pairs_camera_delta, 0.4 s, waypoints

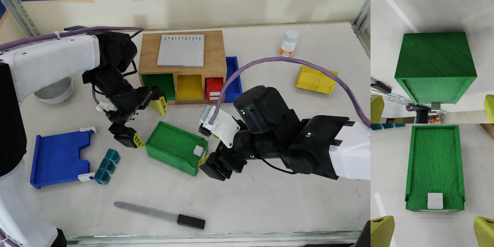R 56 57 575, -60 15 79, 44 -76 48, 71. L -81 10 629, 49 64 59, 45 -76 46, 91. Camera 619, -5 -54 -84

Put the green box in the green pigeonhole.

R: position x=-20 y=+2 z=+23 rotation rx=+0.8 ry=-0.3 rz=+1.1 grip=+22 | L: position x=+0 y=+1 z=+0 rotation rx=-0.1 ry=+0.0 rz=+0.0 grip=+1
